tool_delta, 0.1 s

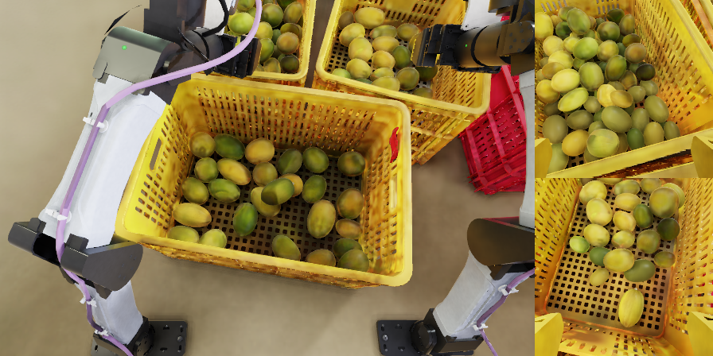R 332 434 420, 6 76 64, 100 -1 -9, 77. L -72 423 430, 28 61 74, 94 0 -35, 86. Camera 753, 0 93 36, 100 0 0

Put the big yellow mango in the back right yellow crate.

R508500489500504500501 L500500500500500500501
